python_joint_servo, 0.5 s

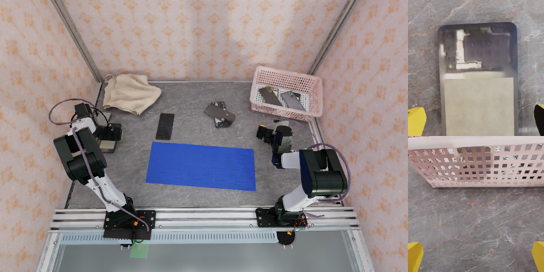R joints 1 90 24 39 7 10, 385 -318 61, 88 -11 -46, -17 -98 -10, 93. L joints 30 106 67 -30 10 29, 378 460 35, 39 0 -92, -7 -100 -3, 90. Camera -166 27 945, 50 -2 -86, -1 -100 2
right.servo_j([0.016, 1.570, 0.416, 0.677, 0.128, 0.176])
right.gripper.move(0.093)
left.servo_j([0.518, 1.846, 1.175, -0.525, 0.182, 0.498])
left.gripper.move(0.090)

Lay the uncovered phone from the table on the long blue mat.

left.servo_j([0.520, 1.886, 1.175, -0.525, 0.186, 0.498])
left.gripper.move(0.091)
